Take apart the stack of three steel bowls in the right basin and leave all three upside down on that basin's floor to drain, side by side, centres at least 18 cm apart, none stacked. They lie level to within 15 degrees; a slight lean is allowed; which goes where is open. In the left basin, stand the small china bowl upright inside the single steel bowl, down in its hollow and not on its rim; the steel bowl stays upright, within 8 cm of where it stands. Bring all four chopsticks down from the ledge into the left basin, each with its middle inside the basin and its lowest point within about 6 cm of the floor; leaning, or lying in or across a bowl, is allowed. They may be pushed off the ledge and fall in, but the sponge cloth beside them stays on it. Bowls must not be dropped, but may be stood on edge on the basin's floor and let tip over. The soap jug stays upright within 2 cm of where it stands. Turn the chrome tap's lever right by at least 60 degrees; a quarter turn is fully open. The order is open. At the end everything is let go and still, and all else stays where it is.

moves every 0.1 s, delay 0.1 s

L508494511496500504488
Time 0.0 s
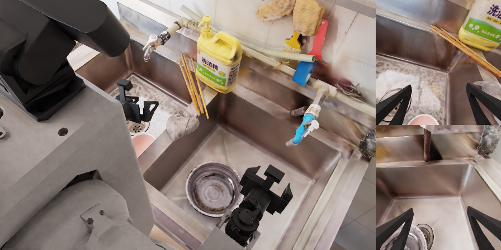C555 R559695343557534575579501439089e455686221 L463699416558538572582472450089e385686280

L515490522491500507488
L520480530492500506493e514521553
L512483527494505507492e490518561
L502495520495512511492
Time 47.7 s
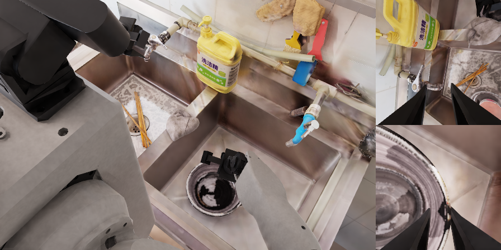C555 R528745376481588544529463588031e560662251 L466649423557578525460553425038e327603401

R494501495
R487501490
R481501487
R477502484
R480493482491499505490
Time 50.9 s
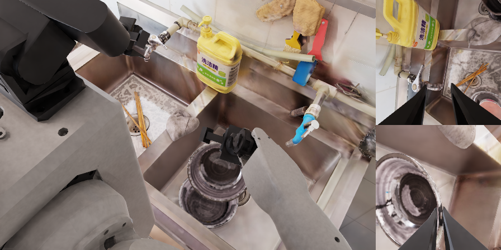C555 R528699372486585551531455584009e569648241 L466649423557578525460553425038e327603401

R531490505509507494492
R527492504507506494492
R530498503508507494492
R534501505511508493492
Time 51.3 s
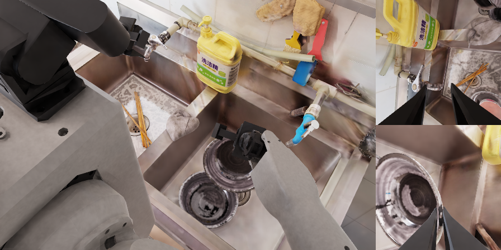C555 R538695374497580560534444576009e570646237 L466649423557578525460553425038e327603401

R525504501507506495492
R520519494505505496492
R521525495509505496492
R521525494509505496492
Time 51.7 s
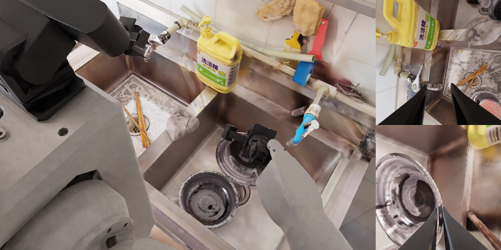C555 R549695377509569572536430562009e569647232 L466649423557578525460553425038e327603401

R526527488505505497492
R531520491507505496492
R535513494508505496492e492505486
R537511492507504496492
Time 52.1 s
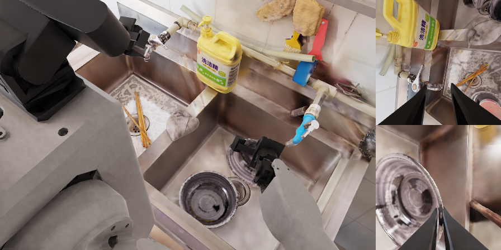C555 R557703375516561578536423553009e566649227 L466649423557578525460553425038e327603401

R536510490506504496492
R534510489504503497492
R533506493505503497492
R530505495505503497492
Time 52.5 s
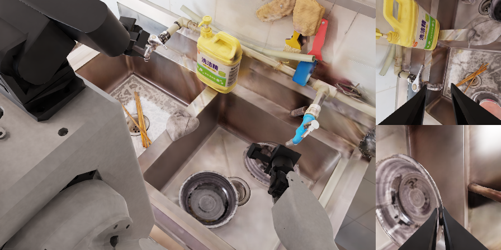C555 R572707372523552583535417542009e564649222 L466649423557578525460553425038e327603401

R524506495503503497492
R518507495502502498492
R513504497
R508506498501501499505
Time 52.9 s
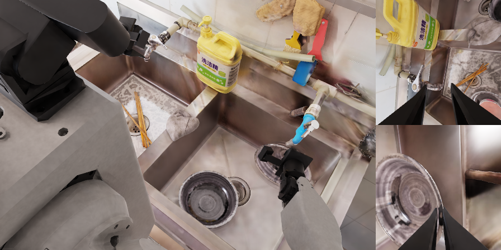C555 R581708371527547584534414538009e564649222 L466649423557578525460553425038e327603401

R504507499
R502508499
R501509499
R499510500
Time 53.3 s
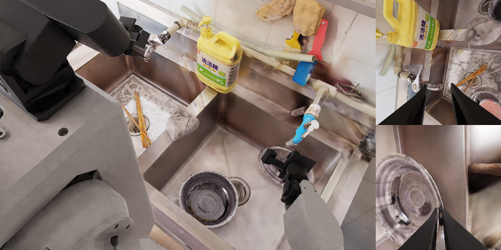C555 R584710370528547584534413537009e563649222 L466649423557578525460553425038e327603401

R498511499
R499510499
R499509498
R499508497
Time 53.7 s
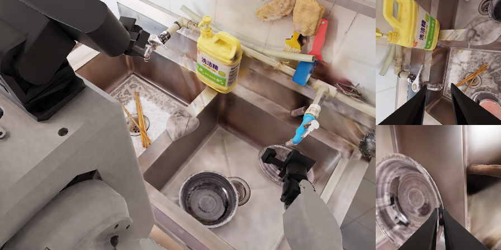C555 R584710371528545585533412535009e563650222 L466649423557578525460553425038e327603401

R499508497
R499508497
R499508497
R499507497
R499506497
R499506497
R499506497
R499506497
R499506497
R499506497
R499506497
R499506497
R499506497
R499506497499500501514
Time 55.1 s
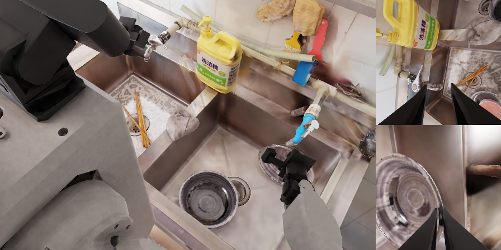C555 R584710371528544585533412534009e563650222 L466649423557578525460553425038e327603401

R499506497
R498505497499500501496
R498501499500500500489
R498502499499500501495
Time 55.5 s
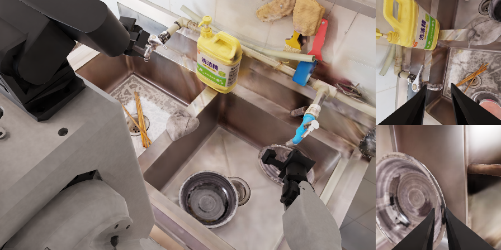C555 R584710371529543586532412534013e563650222 L466649423557578525460553425038e327603401

R499505497
R499505497
R499504498
R499504498
R490504486495500503500
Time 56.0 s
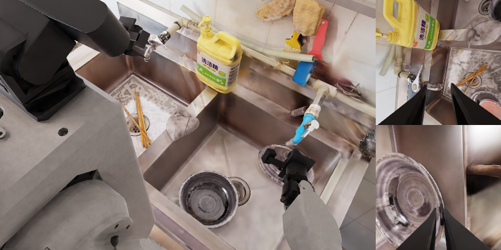C555 R584710371528543586532412534012e563650222 L466649423557578525460553425038e327603401

R480504474491500506500
R484504478493499505500
R489508475494500504510
R484511472492501506510
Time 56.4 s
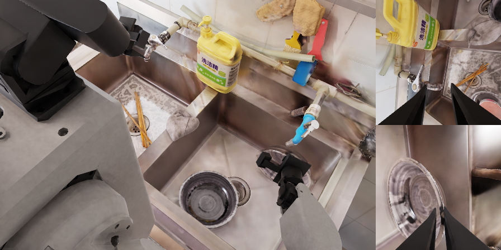C555 R578710365525551582537416541014e563647218 L466649423557578525460553425038e327603401

R483509477493500505505
R484508477494500504506
R485510473492501505505
R488508479494501504500
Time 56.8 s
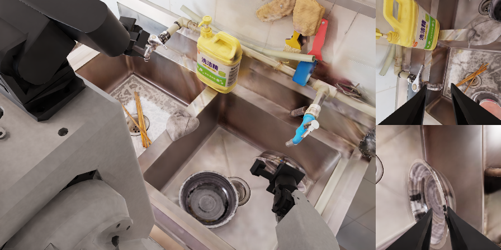C555 R572713358521559578542422547025e564643214 L466649423557578525460553425038e327603401

R487510478494500504507
R485514473492501505507
R488512479494501504500
R496493480
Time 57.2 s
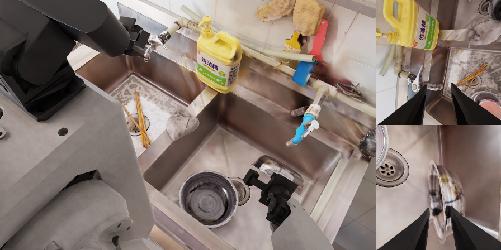C555 R563720347515570570549434557034e564639209 L466649423557578525460553425038e327603401

R502466487504500497500
R494463502501498499512
R485474517497497502512
R474478531497496505507e498522518
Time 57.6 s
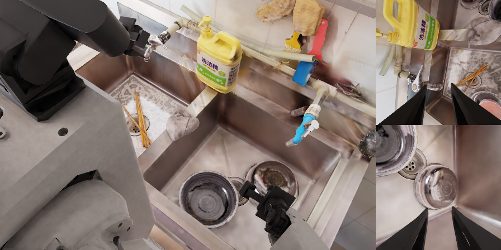C555 R559718338512577563551441563042e565633205 L466649423557578525460553425038e327603401

R480478530502496502500e498518513
R482483528501497502507
R477491524496496504507
R479488530497496504500
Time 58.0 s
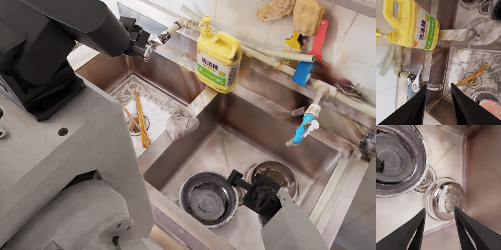C555 R547718343500584554552454572049e564640211 L466649423557578525460553425038e327603401

R478489536499495504500
R479494532497495505500
R482498529497497504500
R492493525
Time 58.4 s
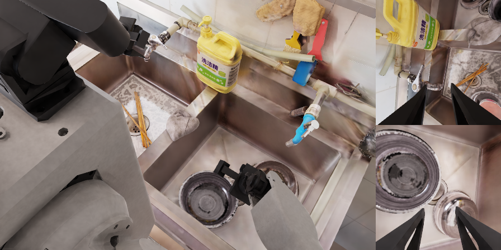C555 R535720349487589543551469580051e564648221 L466649423557578525460553425038e327603401

R495491523503498500500
R494494520501498501500
R497495520501499501500
R498492522502499500500
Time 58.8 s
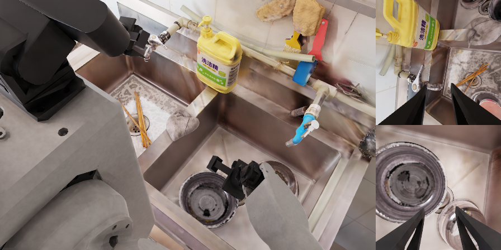C555 R530722351482591537550476583051e563652227 L466649423557578525460553425038e327603401

R498492519502499500500
R500492518503499499500e497507510
R502492517504500499500e497506508
R501492517504500500500
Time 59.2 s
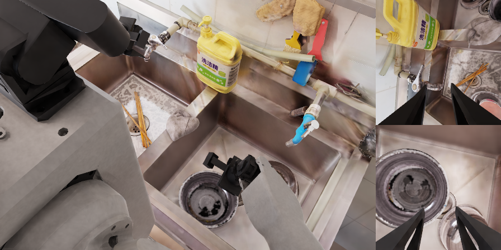C555 R526724354478592533548481585051e562655232 L466649423557578525460553425038e327603401

R501493515503500500500
R503492515503500499500
R504491515504500498500
R506489515505500498500
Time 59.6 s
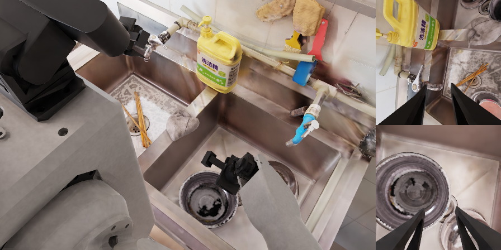C555 R524725355476592531548483586051e561657234 L466649423557578525460553425038e327603401

R508489513505501498500
R508490512505501497500
R508490513505501497500
R507490513505501498500
R505492509503500498500
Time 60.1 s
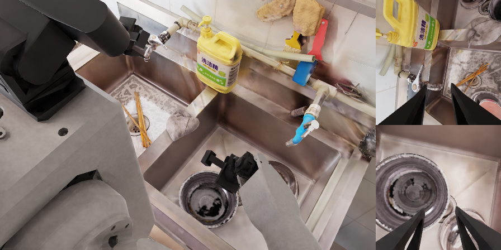C555 R525724356476592532548482586051e561657234 L466649423557578525460553425038e327603401

R504494506
R502496504
hold
hold
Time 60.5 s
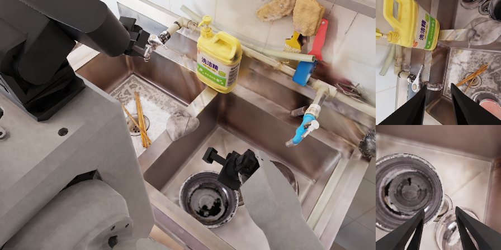C555 R526723358478591534548480586051e562657235 L466649423557578525460553425038e327603401

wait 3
R499515503503501496500
R498529507505502492500
R493539505504502492500
R490540501502501494500
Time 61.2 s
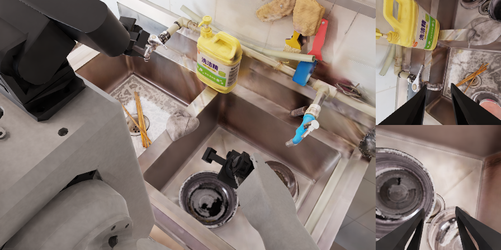C555 R527728362487590541547470583051e560659236 L466649423557578525460553425038e327603401

R495531504502501495500
R499523504502501496500
R501517505502501497500
R500512501
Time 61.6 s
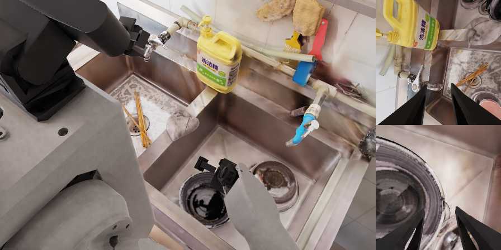C555 R525739364493590544546464581051e555665237 L466649423557578525460553425038e327603401

R500512500
R500512500
R501511501
R500509501
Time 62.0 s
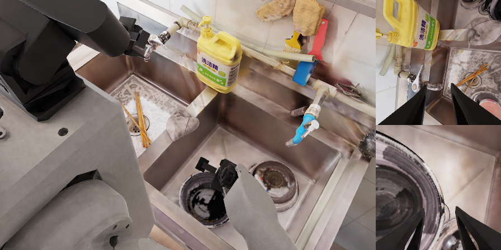C555 R526743365494589544546463581051e554666238 L466649423557578525460553425038e327603401

R500509501
R500510501
R500509501
R500506500500500499460
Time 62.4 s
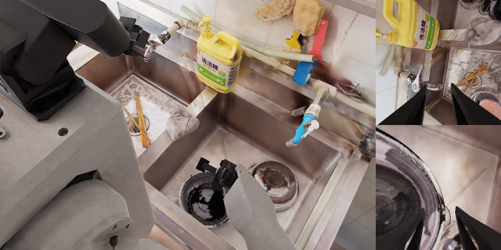C555 R527746366494589545546463581051e553667239 L466649423557578525460553425038e327603401

R499503499500500499460
R500501499500500500464
R501502499500500500470
R502503498500500499470
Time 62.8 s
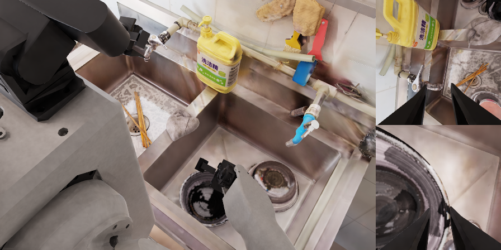C555 R526746366494589545546463581031e552667239 L466649423557578525460553425038e327603401

R502503498500500499470
R502503498
R502502499
R502502499
R501502499
R501502499
R501502499
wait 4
R511501490
R521501481
R528502473
R535504468497501499490
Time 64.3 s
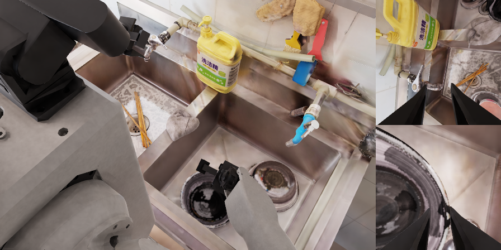C555 R528745364492588547545461580031e553666237 L466649423557578525460553425038e327603401

R534505467497501499490
R531505468
R529505467
R529506467
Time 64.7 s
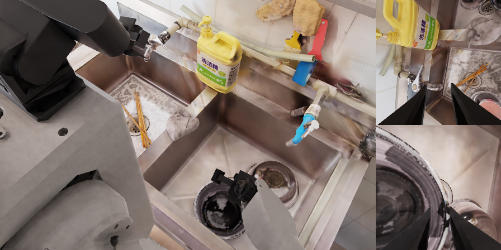C555 R539745355493588547545461580030e557659229 L466649423557578525460553425038e327603401

R522495472490501503490
R515484478483501507490
R510468490482501509472
R508456503486500509477
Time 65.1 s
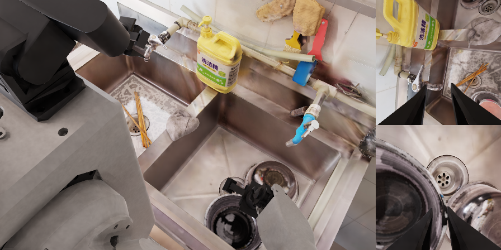C555 R546744343487594531548479585022e561653225 L466649423557578525460553425038e327603401

R505447506493500505482
R505440507500500501485e511483496
R501438504508500497487e508479481
R498444501514500494490
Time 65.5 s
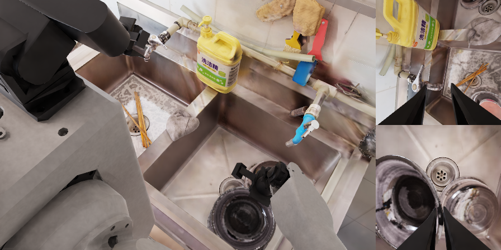C555 R550724345484596525549486586011e566647226 L466649423557578525460553425038e327603401

R491450502514499493490
R489453507514499493490
R493468508509499496491
R494484504503499500491
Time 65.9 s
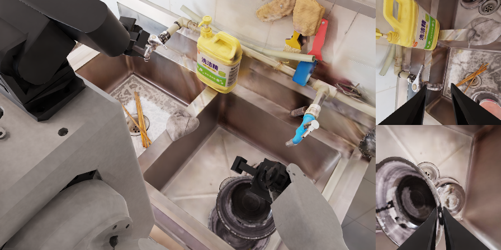C555 R549707347495590543546463581011e568640218 L466649423557578525460553425038e327603401

R496496499
R496496500
R495495500
R495495501
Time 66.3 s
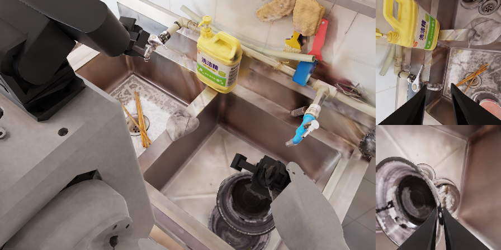C555 R549706348496589545546462580011e568639217 L466649423557578525460553425038e327603401

R496496501
R499496501
R499497501
R500498501
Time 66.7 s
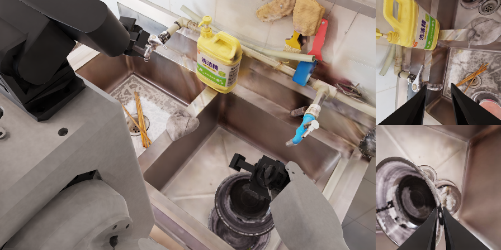C555 R548705347494590544546463581011e568639217 L466649423557578525460553425038e327603401

hold
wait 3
R495496515505499499491
R490493528509499498491
R486491537512499498491
